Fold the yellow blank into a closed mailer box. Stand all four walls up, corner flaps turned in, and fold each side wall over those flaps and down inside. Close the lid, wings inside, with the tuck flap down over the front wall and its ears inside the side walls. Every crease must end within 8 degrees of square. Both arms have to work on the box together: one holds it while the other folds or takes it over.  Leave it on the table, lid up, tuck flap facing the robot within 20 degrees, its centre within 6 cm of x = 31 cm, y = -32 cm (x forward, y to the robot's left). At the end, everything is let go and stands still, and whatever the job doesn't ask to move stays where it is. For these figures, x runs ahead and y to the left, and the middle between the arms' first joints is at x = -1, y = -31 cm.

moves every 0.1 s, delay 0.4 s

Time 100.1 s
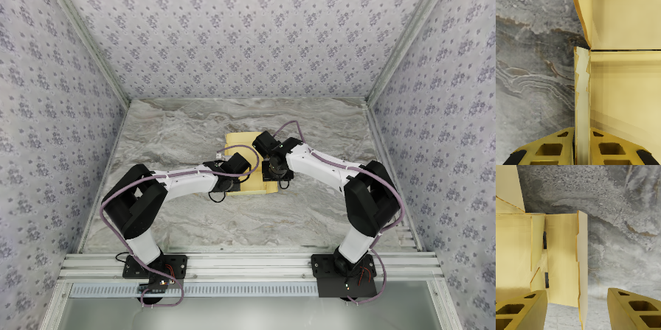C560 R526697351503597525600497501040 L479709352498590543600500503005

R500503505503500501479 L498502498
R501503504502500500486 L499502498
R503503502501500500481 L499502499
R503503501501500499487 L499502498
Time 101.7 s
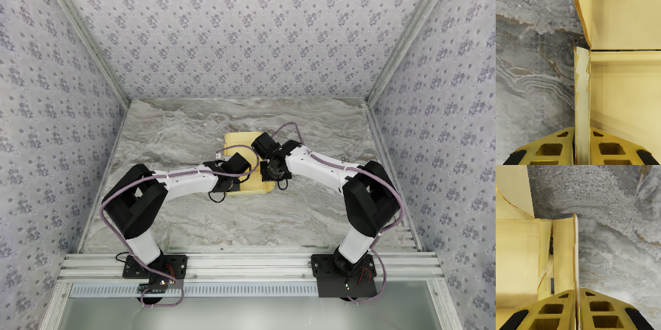C560 R523696353499596529600500503001 L479709352498590543600501504005

R502496501500502498526 L499501498
R503497500 L499501498
R503497500 L499501498
R503498499 L499501498
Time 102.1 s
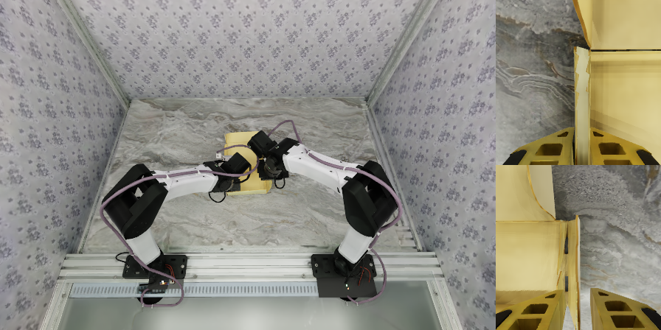C560 R520694353498596530600501504039 L479709352498590543600500504005

R504499499 L499501498
R503499499 L499501498
R499498499500502506500 L498501498
R495498499499502513500 L499501498
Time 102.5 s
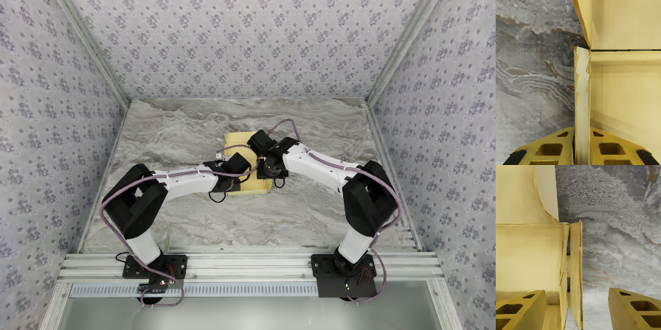C560 R520694354498595530600501504041 L479709352498590543600500504005

R491498498499502520500 L499501498
R488494498499502525500 L499501498
R474489501501501527500 L499501498
R463488503502501526500 L499501498
R462490502502501522500 L499501498
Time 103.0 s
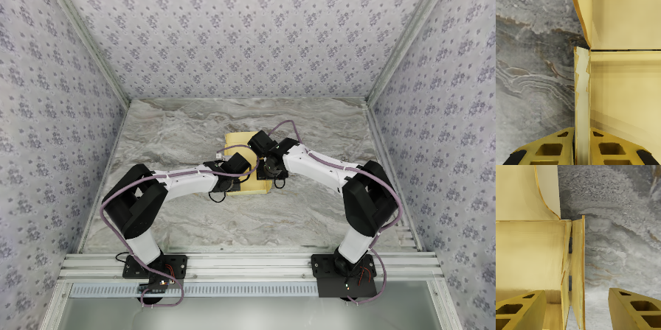C560 R519695353495596528600504504041 L479709352498590543600500503005

R469498500502501516500 L499501498
R475505499501500511500 L499501499
R481509499501500507500 L499501498
R486508500500501506500 L499501499
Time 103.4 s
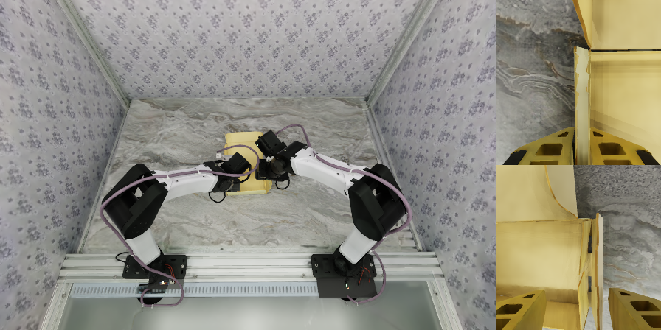C560 R515695353478594527597523501041 L479709352498590543600500503005

R492511499499501504500 L499501499
R495511499499501503500 L499501499
R497513498 L499501498
R498514498 L499501498
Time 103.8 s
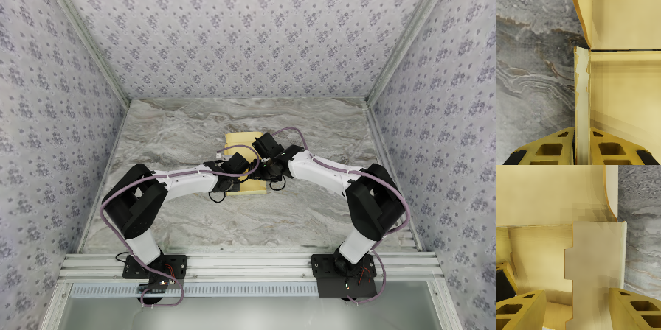C560 R509696353470591529595531502041 L479709352498590543600501503005

R498514498499500502500 L499501498
R498513499 L499501499
R499512498 L499501499
R499511498 L499501499
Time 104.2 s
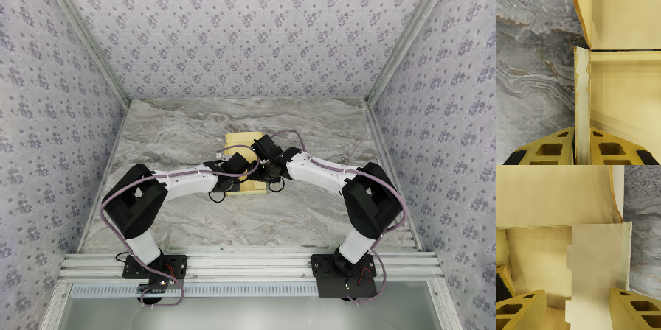C560 R509698353470591530595531502041 L479709352498590543600501503005

R500510497 L499501498
R500510497 L499501498
R500510496 L499501498
R500510496 L499501498
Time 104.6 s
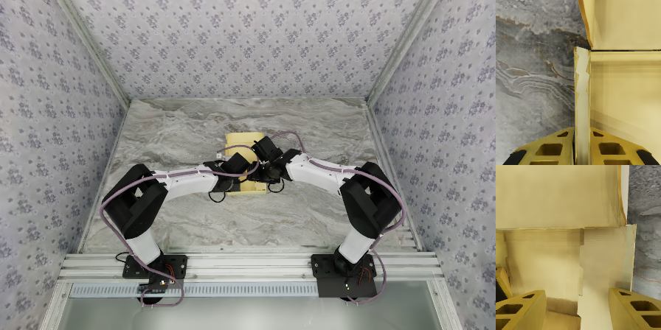C560 R508699354469590530595532502041 L479709352498590543600501502005

R500510496 L499501499
R500509496 L499501498
R500509496 L499501498
R501509496
R501509496 L499501499
R501509496 L499501499
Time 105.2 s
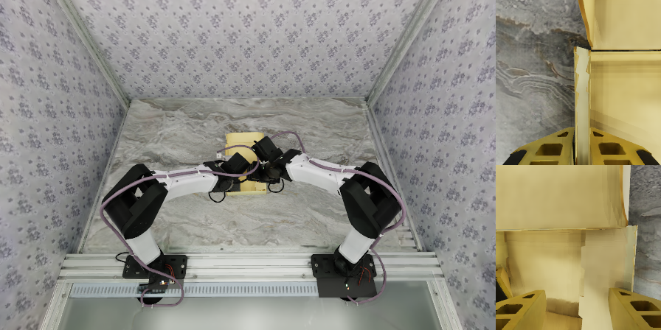C560 R508700354468590531595533502041 L479709352498590543600501502005

R502509496 L499501498
R502508496 L500501498
R502508496497500498500
R502508496497500498500
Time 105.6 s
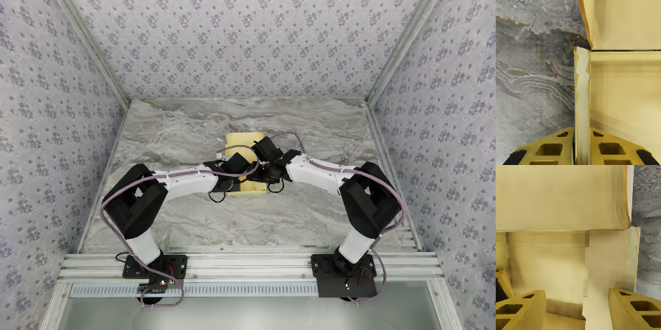C560 R508700354468589531594533502041 L479709352498590543600501502005

R502508496497500498500
R502508496497500498500
R503508496497500498500
R503508496497500498500
R502508496497500498500
R503508496497500498500
R503508496497500498500
R503507496497500498500
R503507496497500498500
R512493496497500502500
R521479496497500506500
R524480494498500506500
R524482494500500504500
R518486494
R511485496503498502500
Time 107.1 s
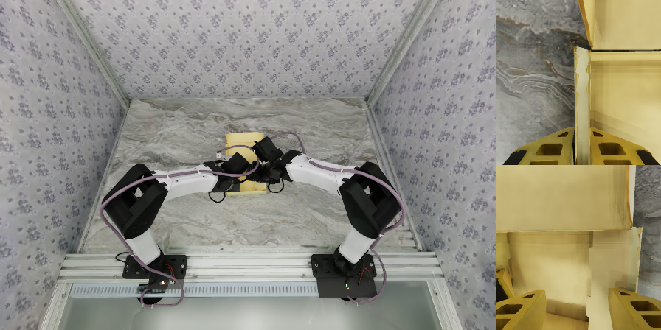C560 R508700354465589530593536502041 L479709352498590543600501503005

R509483498505498503500
R509481500506498503500
R508480502507498504500
R505479505507498504500
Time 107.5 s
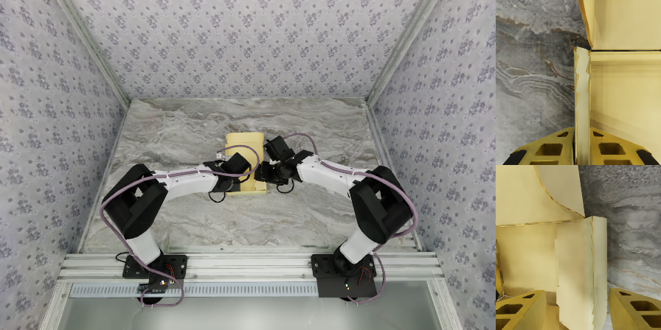C560 R515700352464589528593538498041 L479709352498590543600501503005

R501478506507498504500
R497477507508498504500
R496477507508498504500
R497477507508498504500
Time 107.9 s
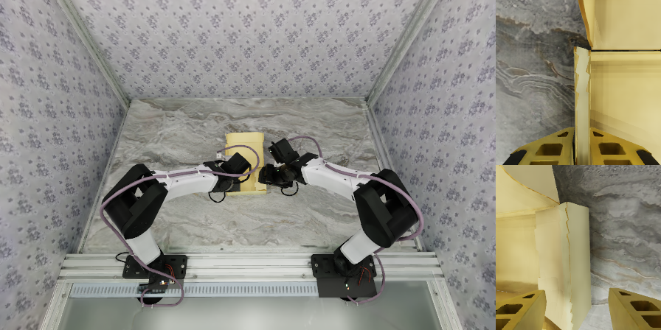C560 R519701350465590527593537497041 L479709352498590543600501503005

R497478507508498504500
R496478507508498504500
R496478507507498504500
R496477508508498504500
R496477508508498504500
R496477508507498504500
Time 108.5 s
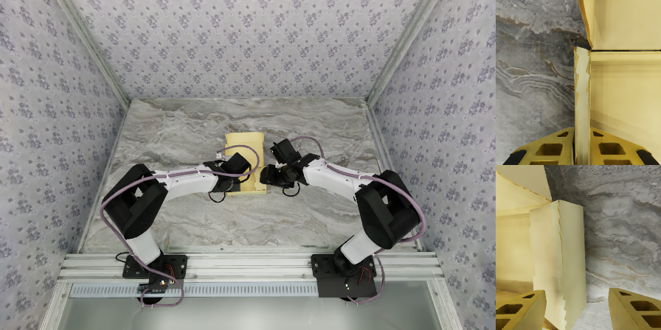C560 R519701350465590527593537497041 L479709352498590543600501503005

R496477508507498504500
R496477508507498504500
R496477508508498504500
R496477508508498504500
R496479507507498504500
R497483506506498503500
R497485506505499503500
R497485506505499503500
R497485506505499503500
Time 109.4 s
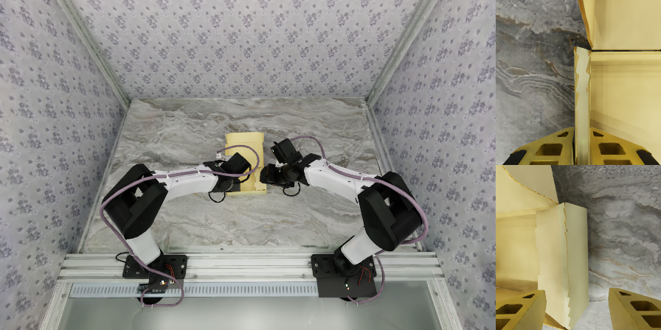C560 R519700350464589528592538498041 L479709352498590543600501503005

R497485506505499503500
R497485506505499503500
R497485506505499503500
R497486506505499503500
R498490505503499502500
R498494504
R499497503
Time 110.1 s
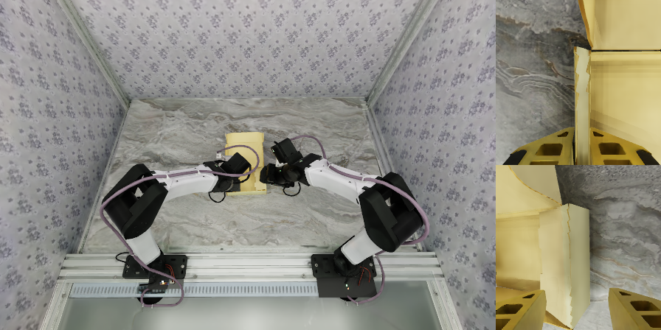C560 R519699350463588529592539499041 L479709352498590543600501503005

R499497503
R498497503
R498497502
R498497502
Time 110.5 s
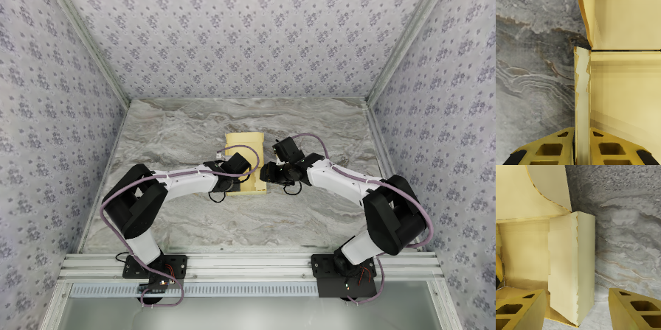C560 R519696351461587531591540500041 L479709352498590543600501503005

R498497502 L499500500500500500522
R498497502 L499500500500500500522
R498497502 L500499501501500500516
R498497502 L506494508504500498500
R498497502 L507481502503500497500
R498497502 L507467495503500497500
R498497502 L508454489503501498500
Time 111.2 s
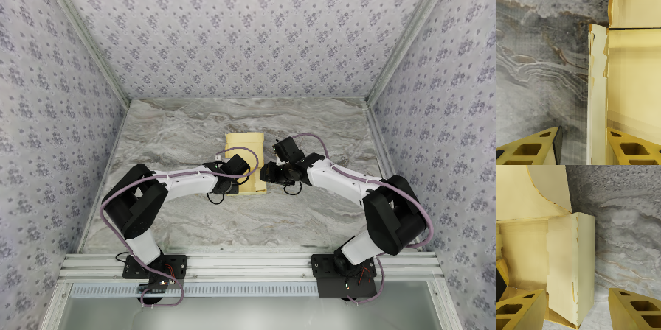C560 R519696351461587531591541501041 L477710350496592540600503503026

R499498502 L512453496506501496500
L513444510508500488514
L512438521508498482514
L515444525509499482507
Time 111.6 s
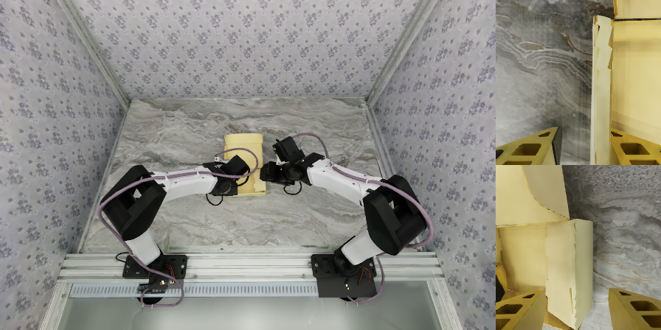C560 R519696352461587531591541501041 L475708345492593535600507502026

R498516501504502497500 L514442528509499481500
R495531502508503495500 L513444526508501481500
R495540503510504494500 L512444526508501481500
R498540501508505488500 L512442537506502484505
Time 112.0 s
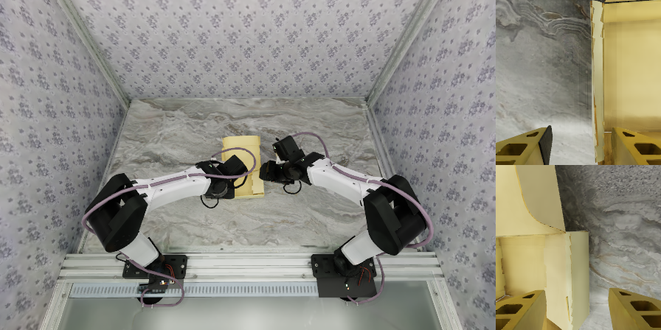C560 R518695352461586532591541501041 L474699341497595532600502503040

R500530505507506484500 L513443547504504487505
R500520508508506481500 L512446555501505490500
R501516509508507479500 L509455554498506493500
R506516509507507477487 L509471551496507497500
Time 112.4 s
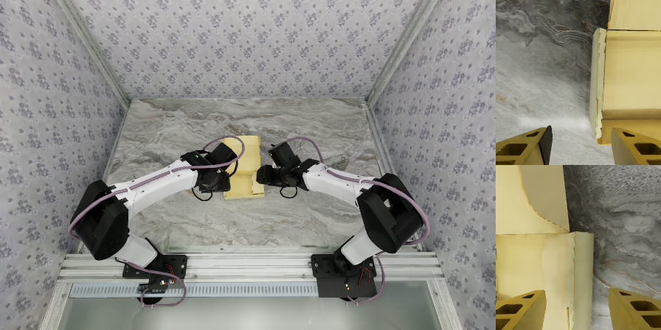C560 R516701351462585536592539506041 L472692342505596528600493507041

R514518505505507476487 L510481547497507500500
R520521501503507476493 L511487541499507501500
R522519498501506480487 L509489537500506501500
R520516497500506484487 L507487535502505500500
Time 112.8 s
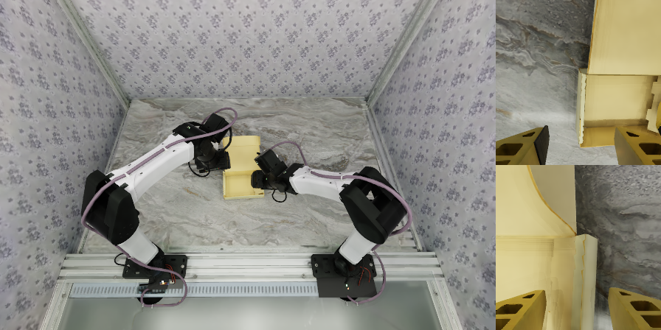C560 R512705353474587543597525508039 L473680355510597522599488509044

R518513496500505487493 L506486535504504499500
R516512496499504489500 L506486533505503499500
R514513495499504490500 L506487530506503499500
R514513496499504491500 L506487530507503498500
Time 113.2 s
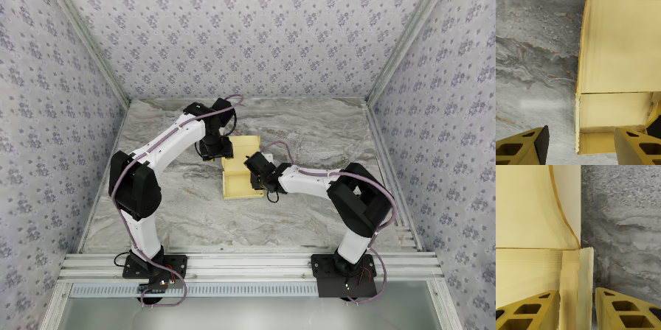C560 R512708355488587547599510507020 L475681363506599510600493506044

R513513495499504491500 L505488530507503498500
R513512495499504491500 L504488529507503498500
R512511495498503492493 L504488527508502497500
R512510495498503492493 L504488524509502497500
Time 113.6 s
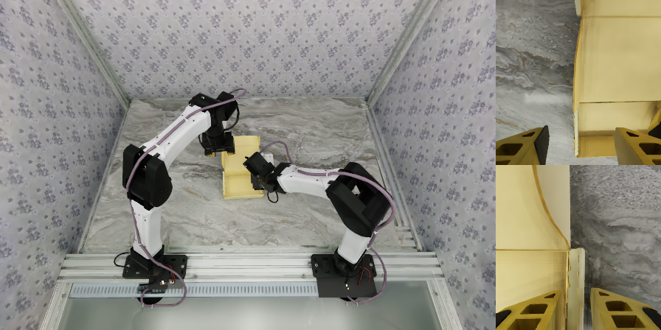C560 R513708355491587548600506506017 L476681367504600505600496505044

R512510495498504492487 L504487523510502496500
R512510495498503492491 L505487524510502496500
R511510495499503493495 L505487524510502496500
R511509496499503493495 L505487525510502496500
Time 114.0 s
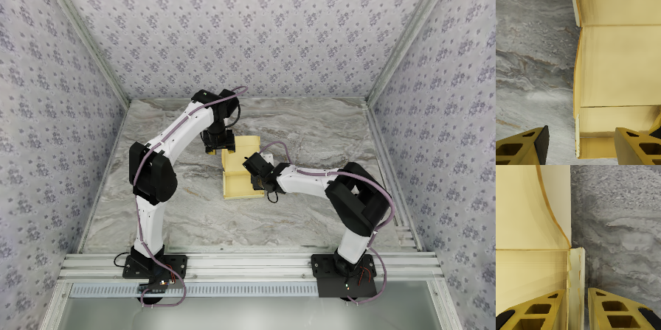C560 R514708355492587548600505506011 L476681369502600503600498505044

R510509496499503493495 L505487525511502496500
R510509496499503493495 L506488526511502496500
R510509496499503493495 L505488525511502496500
R510509496499503493495 L506488525511502496500
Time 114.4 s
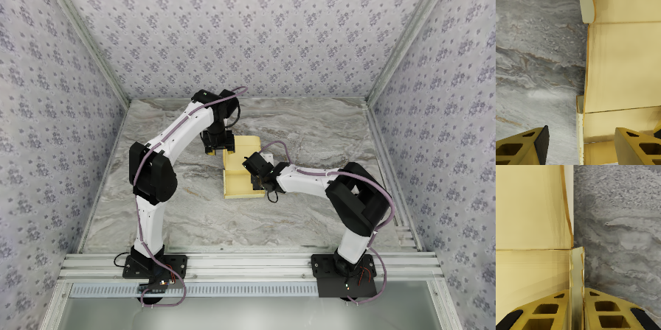C560 R514708355493588548600505506006 L476681368502600502600498505044

R510510496499503493495 L506488525511502496500
R510510496499503493495 L506488525511502496500
R510510496499503493495 L505488525511502496500
R510510496499503493495 L505488525511502496500
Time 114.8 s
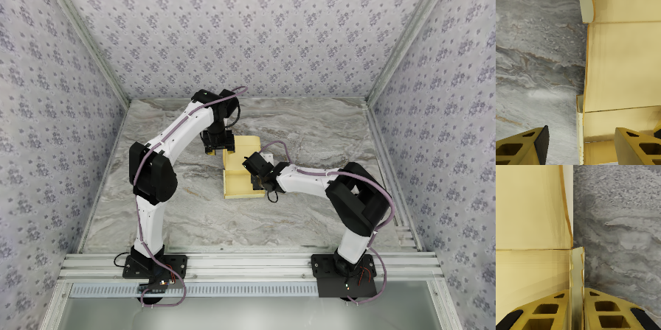C560 R514708355493588547600504506006 L476681368502600502600498505044

R510510496499503493495 L505489524510502496500
R510510496499503493496 L506490523510502496500
R510509496499503494495 L506490523510502496500
R509509496499503496495 L505491522509502496500
R508508497498503497495 L505491522509501496500
R508508497498502497495 L506491522510501496500
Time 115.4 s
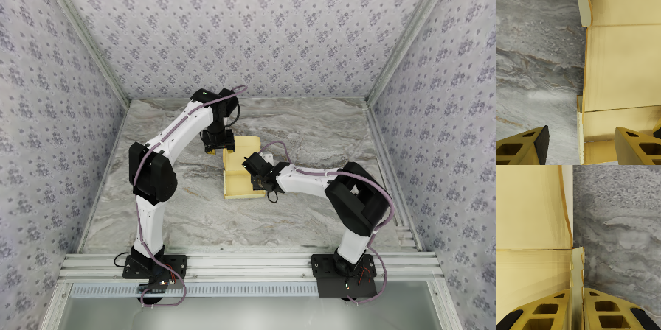C560 R514708355494588548600503506006 L476681369502600503600498505044

R508507497498502497496 L506491522509501496500
R508507497498502497495 L506492522509501496500
R508507497498502497496 L506492522509501496500
R508508497498502497496 L506492521509501496500
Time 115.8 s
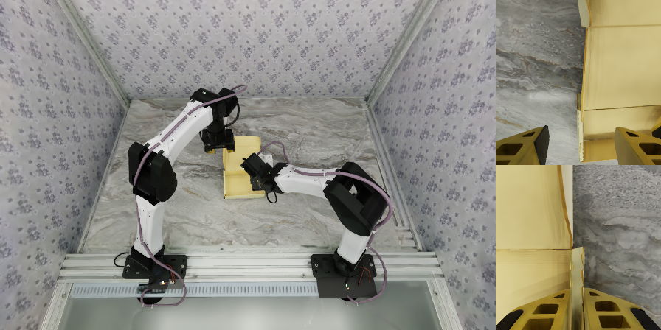C560 R514708355496587549600502505006 L476680369503600503600497504044

R508507497498502497496 L506492521509501496500
R508507497498502497495 L506492521509501496500
R508508497498501497496 L506492521509501497500
R508508497498501497495 L506492521509501497500
R508507497498501497496 L506493520509501497500
R508507497498501497496 L505495518508501497500
R508507497498501497496 L505495518508501497500
R508507497498501497496 L505495518507501497500
R508508497498501497496 L505495517507501497500
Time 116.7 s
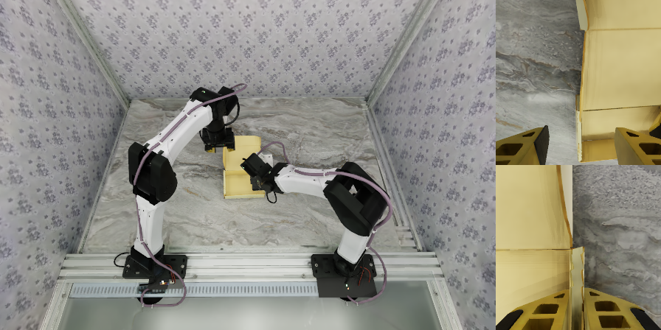C560 R514708355496587549600502505006 L476680370503600504600497504044

R507507497498501497496 L505495517507501497500
R507507496498501497496 L504495517507501497500
R507507496498501497496 L504495517507501497500
R507507496498501497496 L504507517505500501500
R507507496498501497496 L503519516502500504500
R507507496498501497496 L503527515500499506500
R507507497498501497496 L503527514500499507500
R507507497498501497496 L503520514502499507500
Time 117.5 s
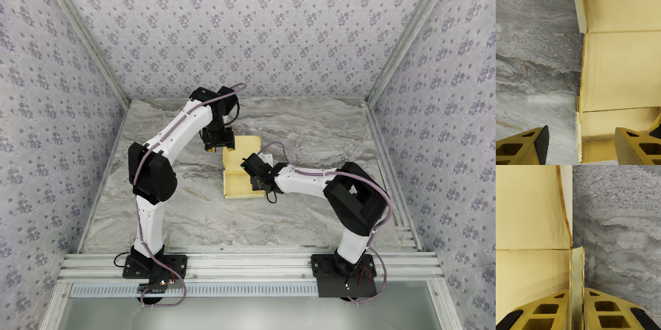C560 R514708355496587549600502504006 L476680371503600505600496504044

R507507496498501497496 L502512514503499505500
R506507496498501498496 L502508512503499503500
R506507496498501498496 L502505509503499502500
R506507496498501498496 L502505508502499501500
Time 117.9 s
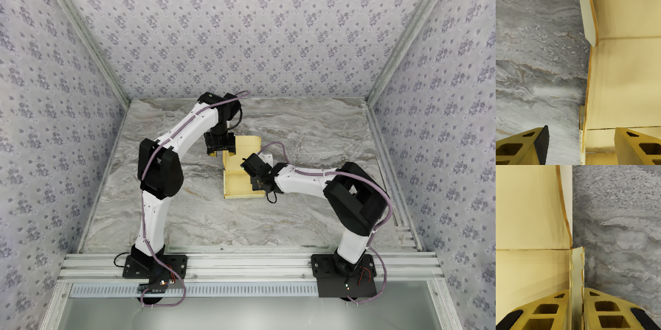C560 R514708355497587549600501504006 L476689371498600497600502504044

R506507496498501498496 L502505508
R506507496498501498496 L503507508501499501500
R506507496498501498496 L504506508
R506507496498501498496 L504503508502499500483
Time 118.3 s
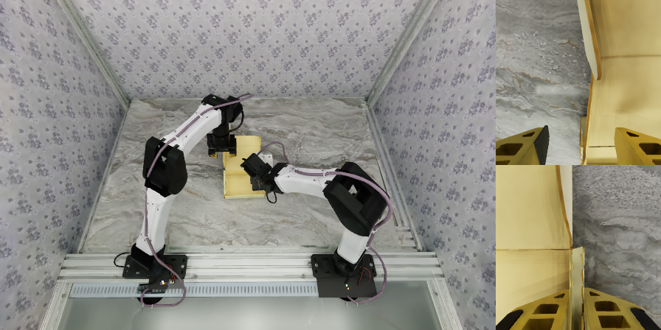C560 R514708355497587549600501504006 L476693373496600496600505504044

R506507496498501498496 L504499507503499500483
R506507496498500497496 L505496507503499500477
R506507496498500497496 L506495507503500500486
R505506496498500498496 L506496507503499500480
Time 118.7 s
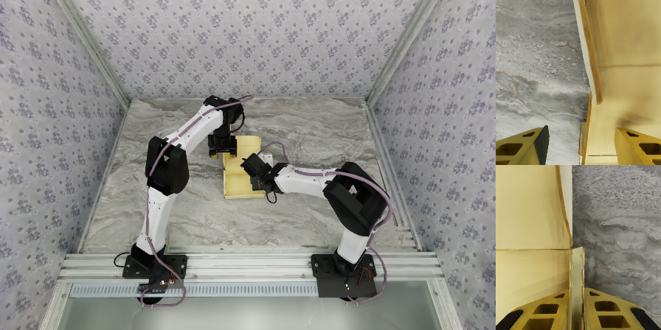C560 R514708355497587549600501504006 L476696373495600494600506504040

R505506496498500498496 L504497505502499500486
R506507496498500498496 L502498505
R506506496498500498496 L501498504
R506507496498500498496 L501498504
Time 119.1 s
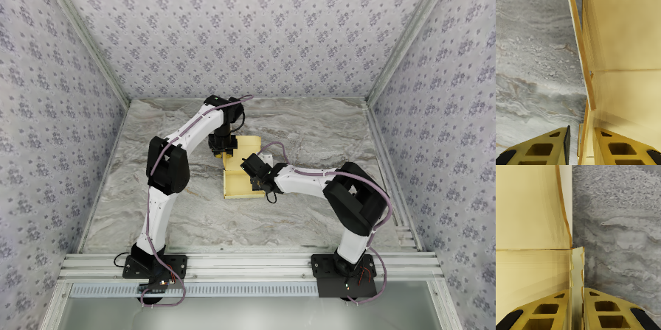C560 R514708355497587549600501504006 L477695373495600494600505504009

R506507496498500498496 L501498504
R506507496498500498496 L500498504
R506507496498500498496 L501498504
R506506496498500498496 L501498504
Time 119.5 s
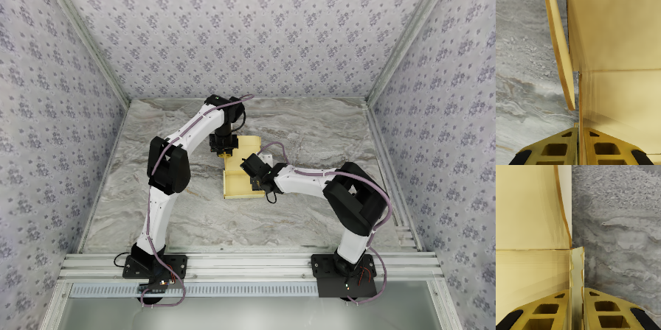C560 R514708355497587549600501504005 L477695374496600494600504504001

R506506496498500498496 L500498504
R506507496498500498496 L501498504
R506507496498500498496 L501498504
R506506496498500498496 L500498504
R506507496498500498496 L501498504
R506507496498500498496 L501498504
R506506496498500498496 L500498504
R506506496498500498496 L501498504
R506506496498500498496 L500498504
R506507496498500498496 L500498504
R506506496498500498496 L500498504
R506507496498500498496 L500498504
R506506496498500498496 L501498504
R506507496498500498496 L501498504
R506507496498500498496 L500498504
R506506496498500498496 L500498504503500501500
R506506496498500498496 L500498504503500501500
R506507496498500498496 L500498504503500501500
R506506496498500498496 L499494503510499502500
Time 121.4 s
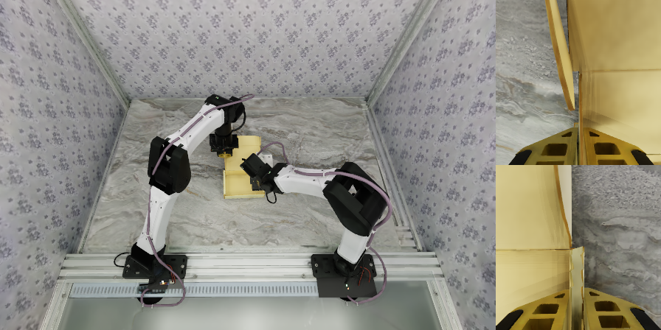C560 R514708355497587549600501504005 L477695374496600494600504504001

R506506496498500498496 L499490501517499502500
R506506496498500498496 L500485500524500502500
R506507496498500498496 L502478500529501502500
R506507496498500498496 L502478498530501502500
R506507496498500498496 L502478497530501502500
R506507496498500498496 L501479497529501502500
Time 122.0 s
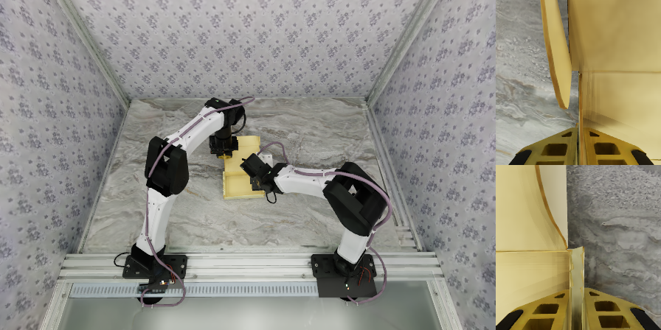C560 R514708355497587549600501504005 L477696373494600500600506506001

R506507496498500498496 L501480496529500502500
R506507496498500498496 L501482496526500501500
R506507496498500498496 L501483496524500501500
R506506496498500498496 L500486498517500500500
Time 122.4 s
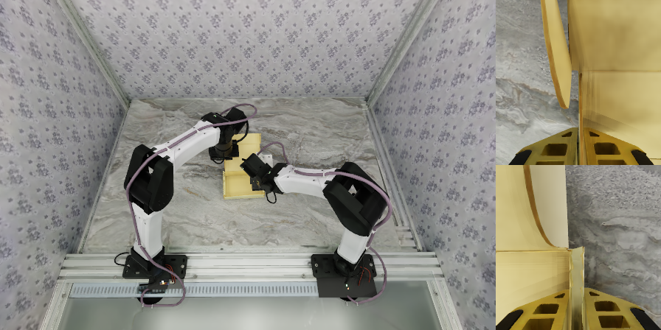C560 R514708355497587549600501504005 L477692371493596527600506507001

R506507496498500498496 L500488500511500500500
R506507496498500498496 L500491500504499499540
R506506496498500498496 L500494498499499498540
R506507496498500498496 L501490495494499497528
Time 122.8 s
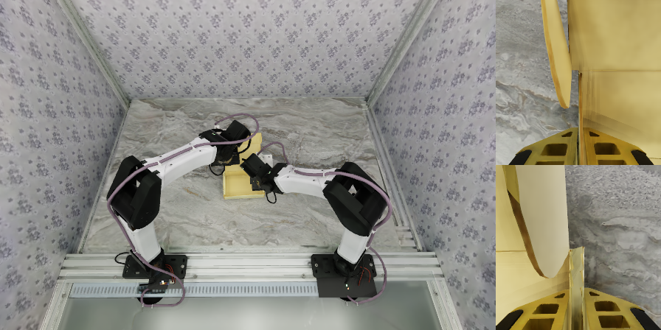C560 R514708355497587549600501504005 L477690369491587548600506508001

R506507496498500498496 L504485495491499496505
R506507496498500498496 L507484498487498494500
R506507496498500498496 L505490499483498495500
R506506496498500498496 L500496497479497496500
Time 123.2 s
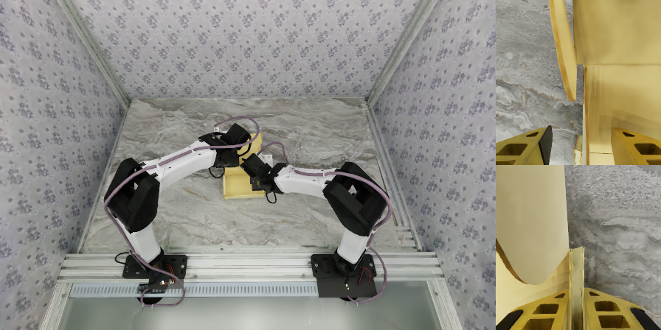C560 R514708355497587549600501504005 L477690367489587548599508508041

R506507496498500498496 L498499493477498496500
R506507496498500498496 L499498491476498496500
R506507496498500498496 L500497490476499496500
R506507496498500498496 L500499492482500496490
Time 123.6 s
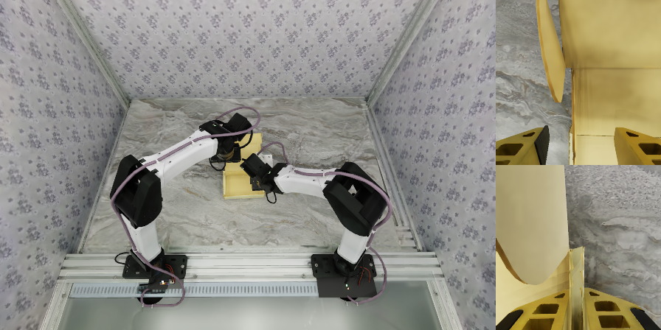C560 R514708355497587549600501504005 L479685368492593537600506508044

R506507496498500498496 L499502492487501497490
R506506496498500498496 L498503493491502498495
R506506496498500498496 L500502499495502498500
R506507496498500498496 L501501502497502497500
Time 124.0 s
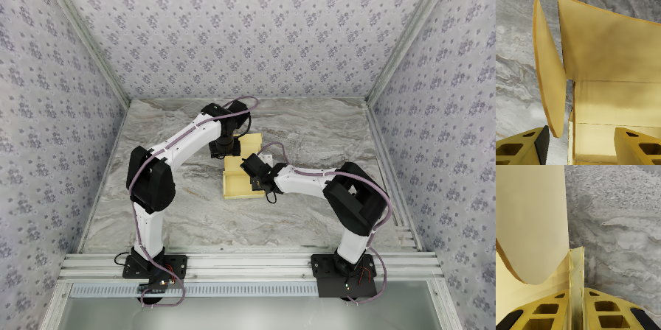C560 R514708355497587549600501504005 L479684368493598517599505510042

R506507496498500498496 L501500503499502497500
R506506496498500498496 L502499503499501497500
R506507496498500498496 L502498504
R506507496498500498496 L502498504
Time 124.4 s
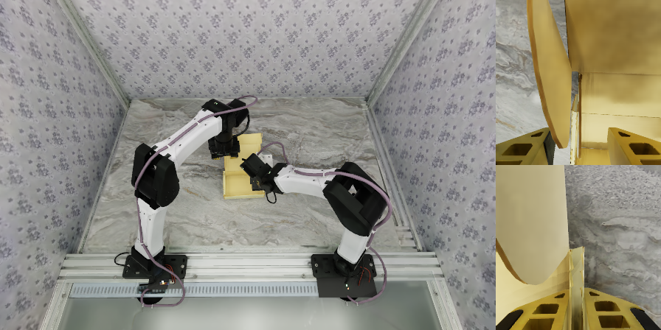C560 R514708355497587549600501504005 L478686366493599508599506510035

R506506496498500498496 L502499504
R506506496498500498496 L501499503
R506507496498500498496 L501500503
R506506496498500498496 L502500503
